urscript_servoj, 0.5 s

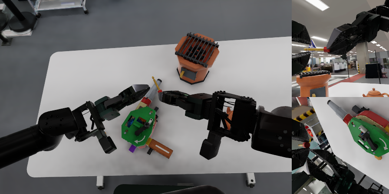R joints -66 -62 83 -127 62 -8 22, 450 6 240, 50 72 -48, -39 68 62, 12. L joints -69 61 -105 -100 -35 -8 44, 473 61 239, 46 -87 16, 16 -9 -98, 18. Camera 155 -3 854, 42 9 -90, 3 -100 -9
servoj([-1.1499, -1.0783, 1.4404, -2.2096, 1.0818, -0.1329, 0.3834]) # right
rq_move(221) # right
servoj([-1.1995, 1.0574, -1.8356, -1.7448, -0.6184, -0.1329, 0.7752]) # left
rq_move(208) # left

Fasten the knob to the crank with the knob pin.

rq_move(255) # right
servoj([-1.1933, 1.1127, -1.8513, -1.7520, -0.6437, -0.1627, 0.8093]) # left
rq_move(207) # left
